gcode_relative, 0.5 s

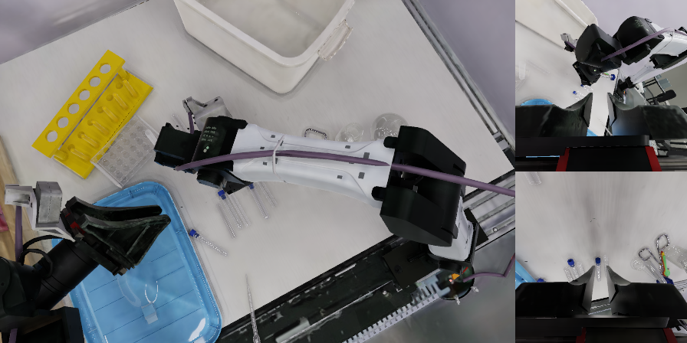R 292 -45 47, 21 -20 -96, -3 -98 20, 22. L 271 115 205, 31 -95 -9, -69 -28 67, 33. Camera 156 9 757, 18 -10 -98, -47 -88 1

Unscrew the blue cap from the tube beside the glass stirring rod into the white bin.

T1 G91 G1 X0.0 Y0.0 Z0.0 A0.0 B0.0 C0.0 S21.2
T2 G91 G1 X-3.2 Y0.4 Z3.3 A-0.8 B0.4 C-1.3 S33.8
